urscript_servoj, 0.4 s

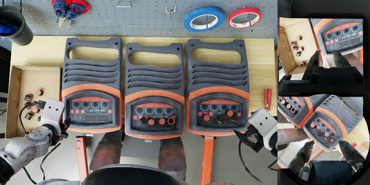R joints -8 -110 68 -5 62 -27 20, 142 -298 158, 36 39 -85, 73 -69 -1, 69. L joints 27 84 -12 -30 -77 21 20, 140 251 126, 37 -5 -93, -26 -96 -5, 32. Camera 153 0 855, 10 2 -99, 3 -100 -2
servoj([-0.1318, -1.9185, 1.1796, -0.0917, 1.0841, -0.4648, 0.3404]) # right
rq_move(40) # right
servoj([0.4781, 1.4693, -0.2058, -0.5229, -1.3401, 0.3689, 0.3562]) # left
rq_move(156) # left

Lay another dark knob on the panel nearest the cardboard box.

rq_move(36) # right
servoj([0.5654, 1.5381, -0.0704, -0.2703, -1.5015, 0.3418, 0.2025]) # left
